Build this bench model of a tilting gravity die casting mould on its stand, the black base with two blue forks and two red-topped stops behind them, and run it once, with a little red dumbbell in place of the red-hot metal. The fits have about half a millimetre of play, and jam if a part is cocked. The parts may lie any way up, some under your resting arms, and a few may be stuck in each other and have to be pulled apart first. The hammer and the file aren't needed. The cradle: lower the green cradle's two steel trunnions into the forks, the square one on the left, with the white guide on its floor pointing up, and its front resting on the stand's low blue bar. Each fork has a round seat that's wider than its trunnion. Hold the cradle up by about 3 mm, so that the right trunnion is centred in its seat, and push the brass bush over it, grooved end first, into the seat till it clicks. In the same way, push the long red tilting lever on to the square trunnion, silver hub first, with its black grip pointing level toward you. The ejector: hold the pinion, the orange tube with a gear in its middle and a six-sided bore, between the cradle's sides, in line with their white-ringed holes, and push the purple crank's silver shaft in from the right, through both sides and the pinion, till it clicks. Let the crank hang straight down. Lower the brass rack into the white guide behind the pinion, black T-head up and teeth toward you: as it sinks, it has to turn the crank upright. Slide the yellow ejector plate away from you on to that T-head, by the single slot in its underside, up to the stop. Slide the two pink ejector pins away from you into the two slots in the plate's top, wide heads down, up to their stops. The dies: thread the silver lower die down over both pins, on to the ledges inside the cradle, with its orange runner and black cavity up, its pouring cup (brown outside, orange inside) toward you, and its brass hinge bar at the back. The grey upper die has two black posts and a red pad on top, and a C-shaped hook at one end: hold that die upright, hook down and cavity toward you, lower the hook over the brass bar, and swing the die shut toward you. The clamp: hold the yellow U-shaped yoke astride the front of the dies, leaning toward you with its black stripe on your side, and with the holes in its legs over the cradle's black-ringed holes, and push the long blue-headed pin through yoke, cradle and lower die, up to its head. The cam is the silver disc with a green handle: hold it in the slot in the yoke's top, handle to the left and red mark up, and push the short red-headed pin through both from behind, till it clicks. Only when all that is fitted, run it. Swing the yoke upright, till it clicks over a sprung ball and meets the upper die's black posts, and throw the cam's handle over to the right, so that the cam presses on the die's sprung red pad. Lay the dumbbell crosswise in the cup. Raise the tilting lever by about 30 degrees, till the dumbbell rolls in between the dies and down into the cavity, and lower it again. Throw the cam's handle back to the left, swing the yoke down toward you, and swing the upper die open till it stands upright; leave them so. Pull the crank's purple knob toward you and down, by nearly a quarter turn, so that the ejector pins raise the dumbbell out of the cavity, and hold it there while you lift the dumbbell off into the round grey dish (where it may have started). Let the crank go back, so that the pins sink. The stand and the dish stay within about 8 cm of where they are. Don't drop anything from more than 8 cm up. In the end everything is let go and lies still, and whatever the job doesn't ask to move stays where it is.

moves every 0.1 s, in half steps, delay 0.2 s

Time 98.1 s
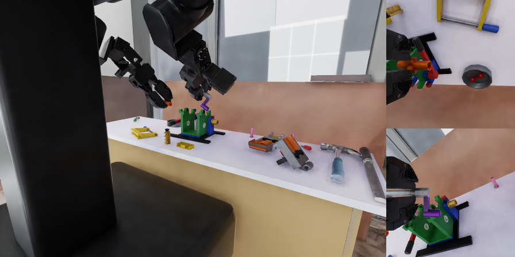C514 R509511431521550584434570475013e513436305 L477523448560574531549436559016e362443418

L559504458512500490490e547522447
L557516459511500491490e550520447
L553526460511500491490
R500498503 L545528464509500492490
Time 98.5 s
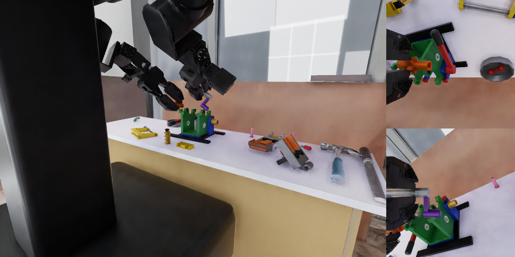C514 R509511431521550584434571475013e513436305 L489524440565566538544427552016e371448409

L530516477506500495490
L515522490
L507530499
L504530499
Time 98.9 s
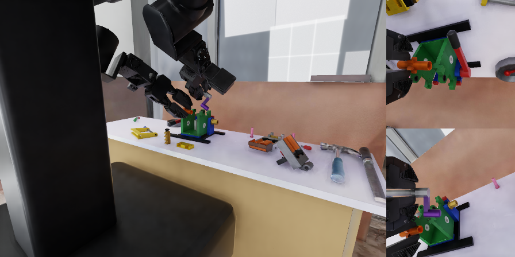C514 R509511432521550584434571475013e513437305 L496529434568561541540422548016e379451403

L504524502
L504518502e510510518
L503514503e508510519
L503510500
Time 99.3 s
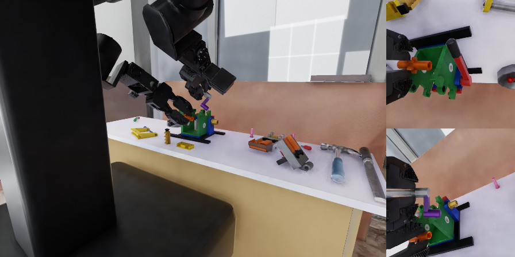C514 R509511432521550584434571475013e513437305 L497535433568561541540422549016e382452403

L502512499
L504510499
L504508499
L503508500
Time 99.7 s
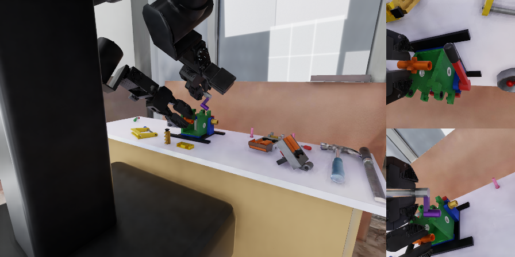C514 R509511432521550584434571475013e513437305 L497537433568561542540422548016e383453405

L503506500e503506513
L503500503e503504513
hold
hold
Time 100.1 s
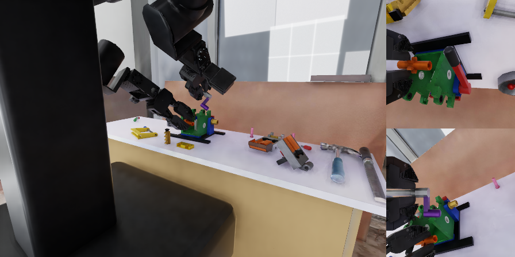C514 R509511432521550584434571475013e513437305 L497539433568561542540422549016e384454406

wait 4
L504498505
L508498506497498500490
L508498506496498501490
L508500509
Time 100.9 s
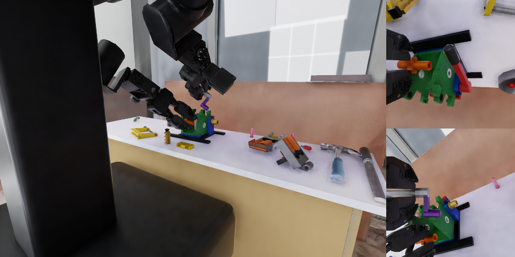C514 R509511432521550584434571475013e513437305 L498539433568561541540422548016e385454407

L508502512
L505502509
L502504506e504506517
L502504509e504506520
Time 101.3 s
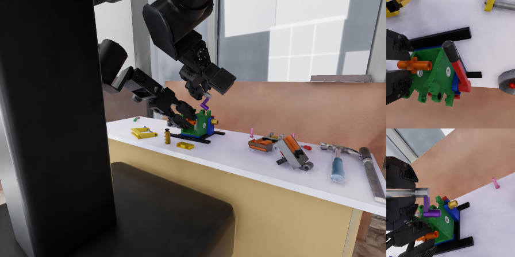C514 R509511432521550584434571475013e513437305 L499539435567561541540423550016e385455408

L502502509
L504504507
L505506506
L506506508500494500490
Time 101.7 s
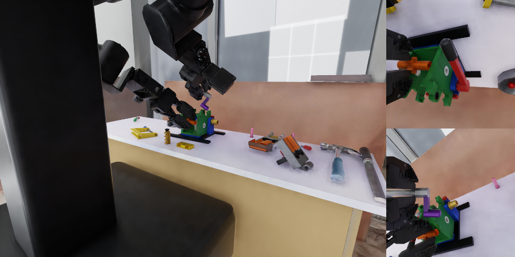C514 R509511432521550584434571475013e513437305 L499539436567562541540423550016e386455410

L508504509500488500490
L506504508500488500490e521506497
L505506506498488501490e521506500
L506504508500488500490
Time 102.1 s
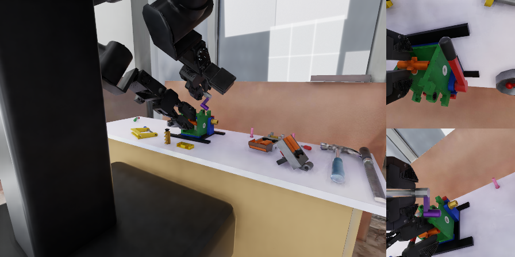C514 R509511432521550584434571475013e513437305 L501540438565561544537423552016e389456409

L506502508500490500490
L505506506
L505506509
L506504510
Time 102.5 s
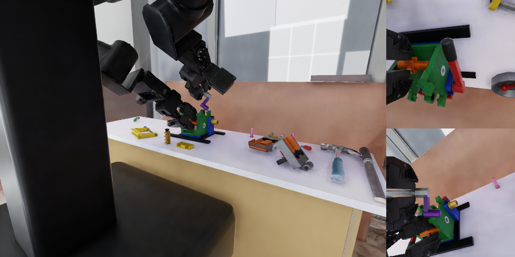C514 R509511432521550584434571475013e513437305 L502541439562562549534423554016e393457408

L506504508e507506520
L506504508e508506525
L508502509
L506504510
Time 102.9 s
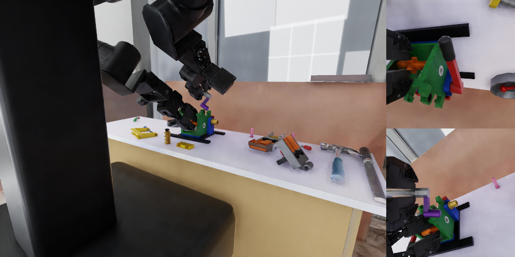C514 R509511432521550584434571475013e513437305 L503541441561562549533424555016e394458410

L504504507
L505504506
L506504508
L506506510e508504519
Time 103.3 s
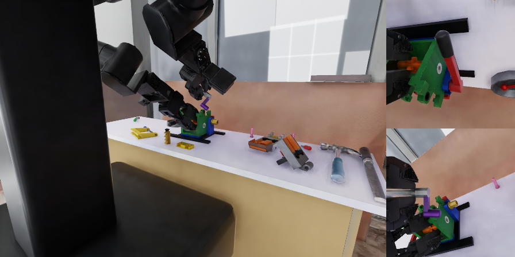C514 R509511432521550584434571475013e513437305 L504542443562562549534423555016e395458412

L506504508e508504522
L505502509
L505504506
L505506509
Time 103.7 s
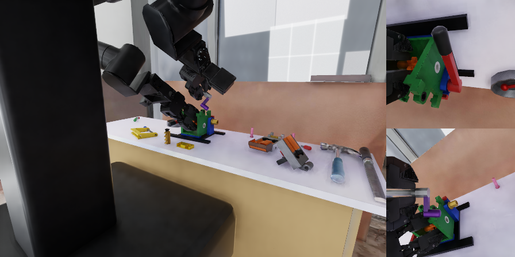C514 R509511432521550584434571475013e513437305 L505543444562562549533423555016e397459415

L505504506
L504500505
hold
hold
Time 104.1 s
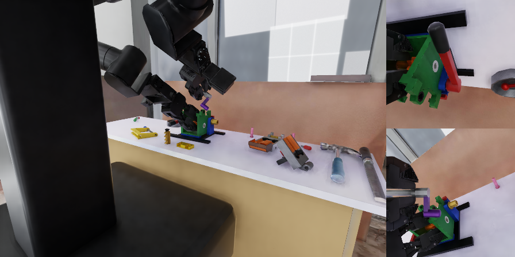C514 R509511432521550584434571475013e513437305 L505543446562562549534423555016e397459416

hold
hold
L501500502499502498490
hold
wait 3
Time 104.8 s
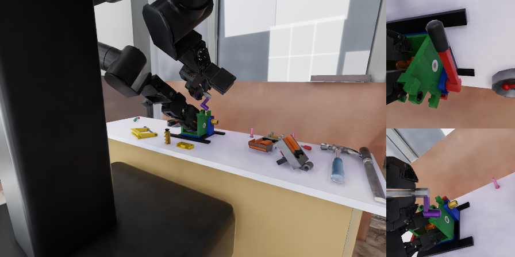C514 R509511432521550584434571475013e513437305 L506543446562562548534423555016e397459416

R517476499492500491490
R536452499485498479490
R544462499482498476490
R546488495481500474490
R550498497479498473490
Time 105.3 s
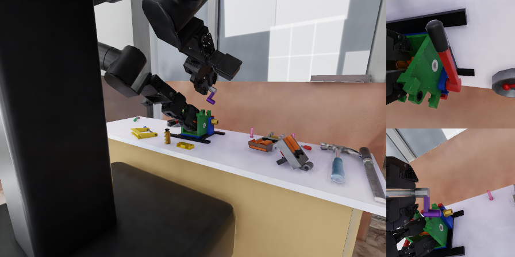C514 R515506431526554580442575469013e513436305 L506543446562562548534423555016e397459416

R548500498479498473490
R548524498479498473490e497524524
R544552496481498474490e489526528
R527540495487500485490
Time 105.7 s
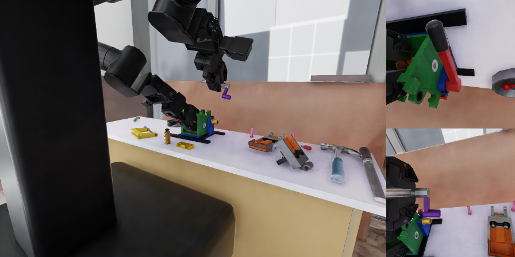C514 R525505431537559572458580456013e515440309 L506543446562562548534423555016e397459417

R513544497495500494490
R507562499497500497490
R509574498496500495490
R508570501
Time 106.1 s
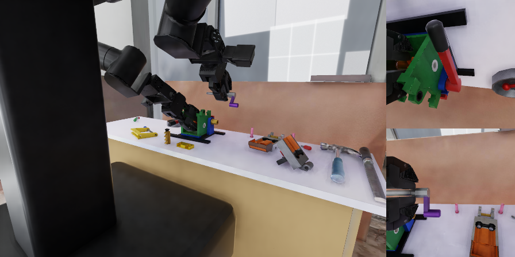C514 R530515430542560568466580451013e513444313 L506543446562562548534423555016e397459417

R504572499
R503568497
R503544497
R504534499
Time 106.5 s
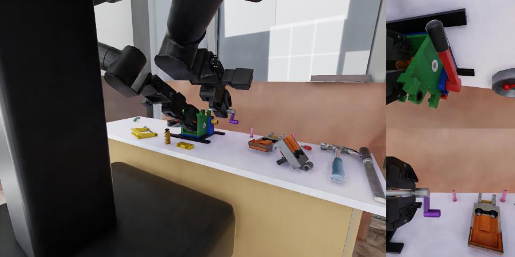C514 R530529431543560567467580450013e511447317 L506543446562562548534423555016e397459417

R503534500
R503534497
R503528497
R503522500e485506507
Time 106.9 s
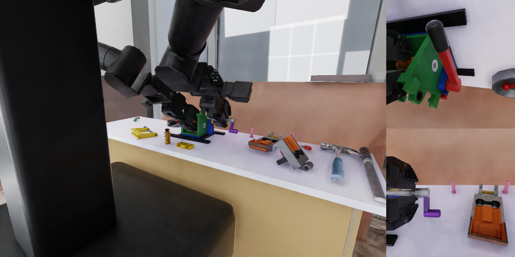C514 R530537430543560567467580450013e509449320 L506543446562562548534423555016e397459417

R503518500e487504506
R502518496
R500518494
R502514499
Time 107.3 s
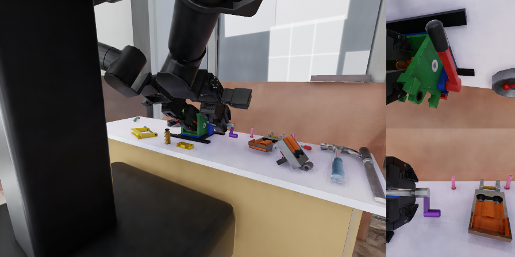C514 R531541431543560567467580450013e507451322 L506543446562562548534423555016e397459417

R503514500
R503510500
R503504500
hold
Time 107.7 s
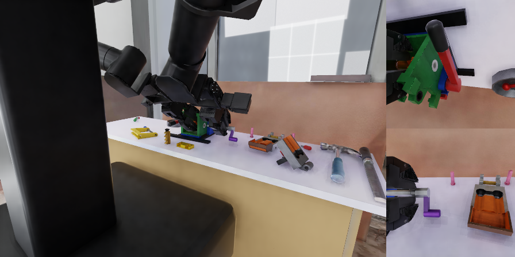C514 R530544430543560567467580450013e507451323 L506543446562562548534423555016e397459417

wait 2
R496500501499500498490
R491500505497500497490
R488500505
R493500501
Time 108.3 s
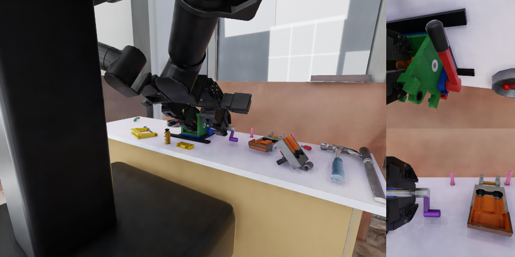C514 R530544431544560567468580449013e507451323 L506543446562562548534423555016e397459417

hold
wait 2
R496500498
R494498500500502500490
R490500503
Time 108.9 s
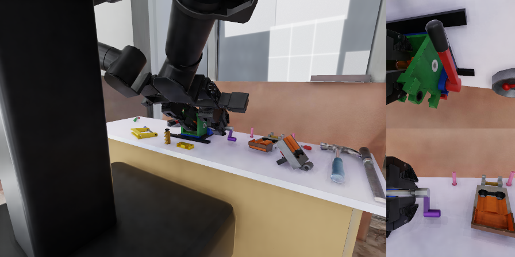C514 R529544431544560567468580449013e506452324 L506543446562562548534423555016e397459417

R485500504
R487502503
R490502503
R490502506
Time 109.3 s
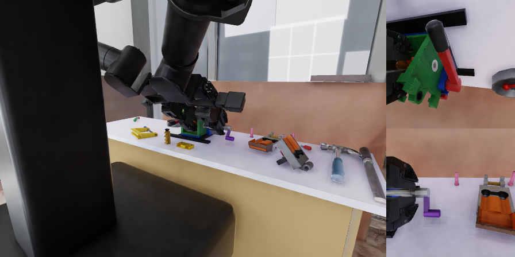C514 R528543432545560566468580449013e504452325 L506543446562562548534423555016e397459417

R490500506
R490500506
R490502506e506506510
R490502506e509506511
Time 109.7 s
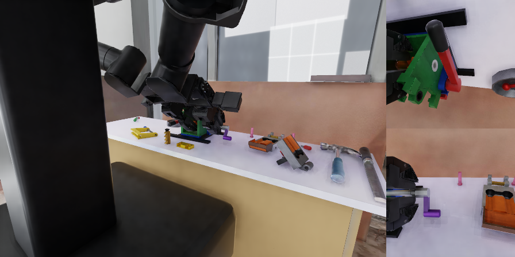C514 R525543433545560566468580449013e503453326 L506543446562562548534423555016e397459417

R489498509
R490500506
R490500506
R490500506
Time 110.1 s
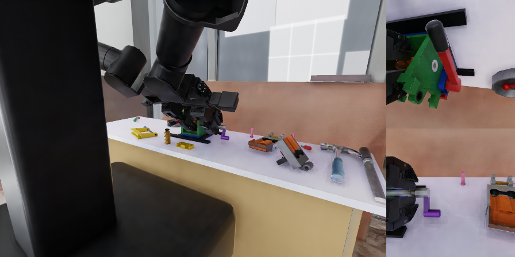C514 R524543434545560566468580449013e503454327 L506543446562562548534423555016e397459417

R487500506
R487500506
R491500505e506504508
R494500502e510502505
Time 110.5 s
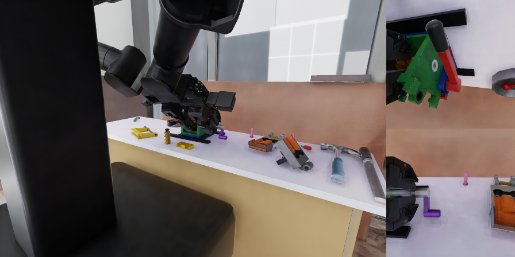C514 R522543436545560566468580449013e502454328 L506543446562562548534423555016e397459417

hold
hold
hold
R494500502
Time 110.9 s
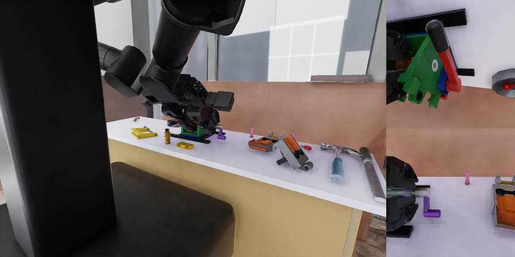C514 R521544436545560566468580449013e503454329 L506543446562562548534423555016e397459417

R490500506
R490500506
R488500508
R487500509
R490500506
R488500508e511504509
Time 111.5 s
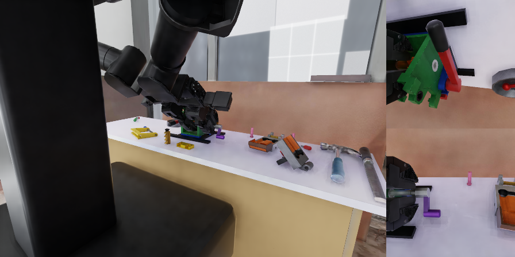C514 R520543437545560566468580449013e503455330 L506543446562562548534423555016e397459417

R485500510e510504512
R487500509
R490500506
R488500508
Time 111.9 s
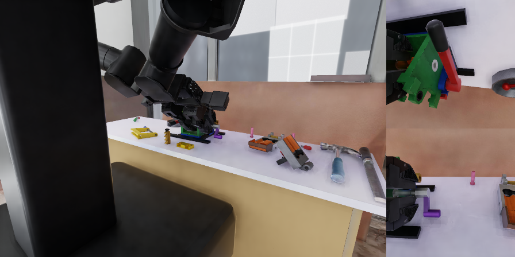C514 R518544438545560566468580449013e503456332 L506543446562562548534423555016e397459417

R490500506
R493500504
R496500501e508500501
R497500503e508500501
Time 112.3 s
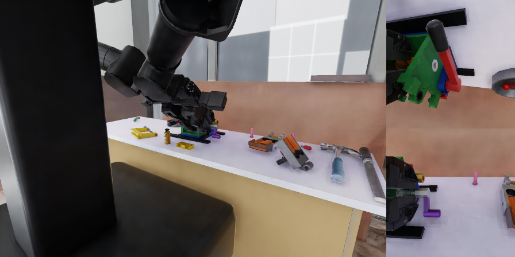C514 R517544439545560566468580449013e503456333 L506543446562562548534423555016e397459417

hold
hold
hold
R497498500
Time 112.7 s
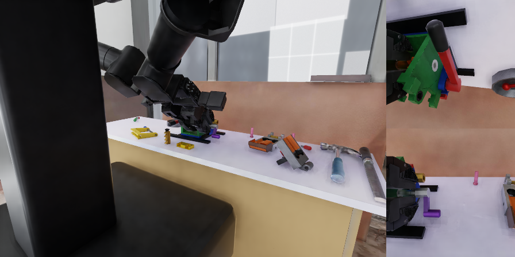C514 R516544439545560566468580449013e503456333 L506543446563562548534423555016e397459417

R496498498 L500500497
R496498498
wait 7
R497500500501498502515
R497500500501498502515
R498500501500498500512
R502502499499500498505
R503502497
R504504499
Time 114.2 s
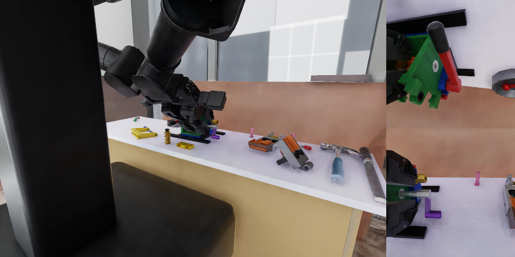C514 R515543439544560567468580449025e504456333 L506543446562562548534423555016e397459416

R504504499
R489482478
R475460458498504501500
R466452448
R469448451
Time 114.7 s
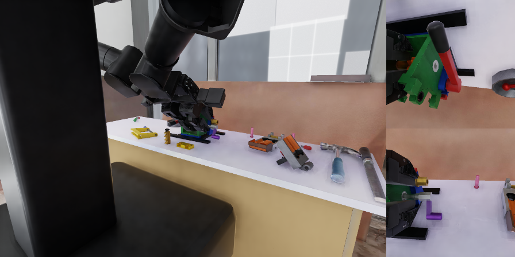C514 R514539437545559567469581450026e503455330 L506543446562562548534423555016e397459416

R484470469
R495496488
R505504496
R507504496
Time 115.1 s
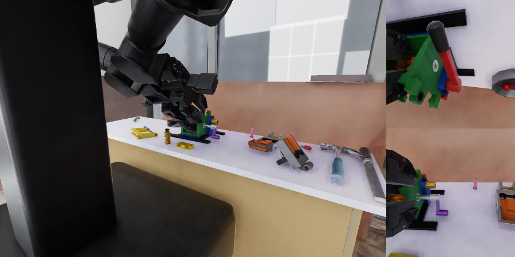C514 R508531430544560567467580450026e502451323 L506543446562562548534423555016e397459416

R507504496
R507504496
R506504495
R506506495
R506504498
R506504498
R506504498
R506504498
R506504498
R503504497
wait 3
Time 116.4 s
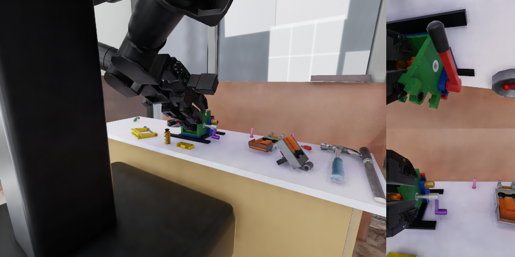C514 R509532430545560566467580449026e502451323 L506543446562562548534423555016e397459416

R503500500499500498474
R501500502499500498474
R498498501502500499482
R496498501
